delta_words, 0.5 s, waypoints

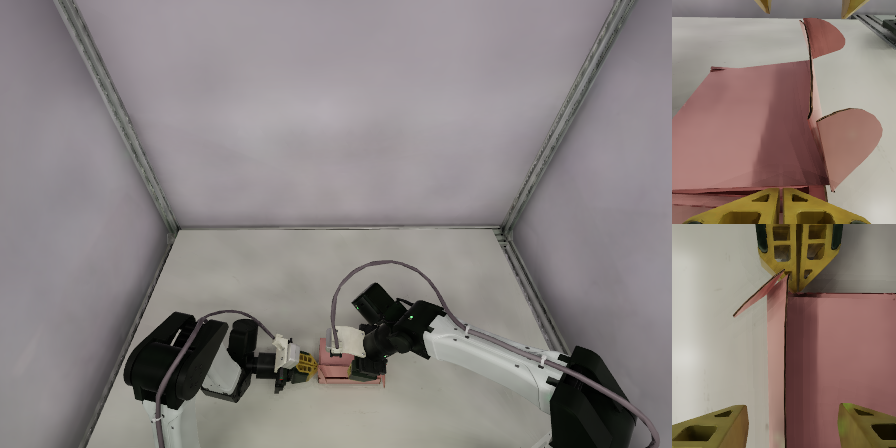R 40 742 311, -47 88 7, 2 -7 100, 38. L -45 810 321, 98 18 3, 3 -2 -100, 0. Camera 861, 0 71 70, 100 -1 0

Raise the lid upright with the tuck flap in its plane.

R right 3 down 32 near 10 tipnear 4 ccw 1 tipright 1 L right 0
